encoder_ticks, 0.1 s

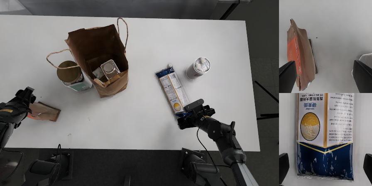R joints 10 76 -25 16 31 -44, 219 -282 51, 27 12 -96, 42 -91 0, 99. L joints -11 61 -54 26 66 -74, 243 352 214, 39 34 -86, 82 -54 16, 70. Camera 194 -42 747, 17 -2 -99, 1 -100 2
2163,2913,1765,2231,2396,1550,99,1927,2737,1439,2343,2803,1203,70

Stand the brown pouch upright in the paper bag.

2163,2913,1765,2231,2396,1550,100,1955,2740,1456,2363,2808,1177,70
